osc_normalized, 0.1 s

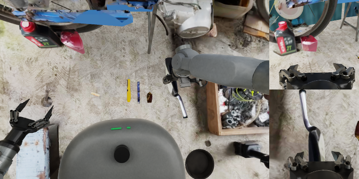R 401 -274 65, -14 -15 -98, -14 98 -13, 77. L 298 328 240, 77 -24 -59, -29 -96 2, 97. Camera 305 0 894, 7 -8 -99, -1 -100 7

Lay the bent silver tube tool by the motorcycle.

[0.000, -0.010, -0.059, 0.000, 0.000, 0.000, -0.61, 0.000, 0.000, 0.000, 0.000, 0.000, 0.000, -1.00]
